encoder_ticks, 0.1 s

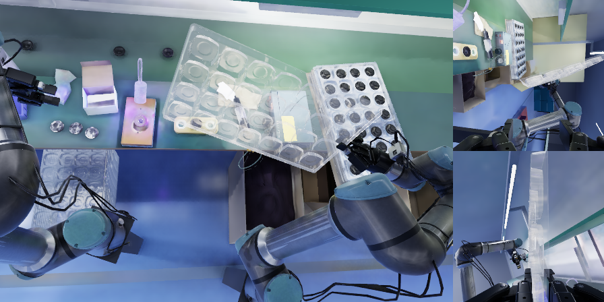R joints 45 -62 85 -2 -48 6, 457 -324 378, -2 96 26, 94 11 -33, 19. L joints 136 -86 90 -27 -144 -109, 278 471 420, 20 -95 -23, 5 -22 97, 60. Camera -2 20 1180, 36 -3 -93, 30 -94 14
2558,1338,3017,2020,1498,2121,19,3592,1066,3073,1745,411,810,60

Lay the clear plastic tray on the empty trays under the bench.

2649,1270,3157,1968,1560,2511,0,3593,1067,3071,1745,412,808,60
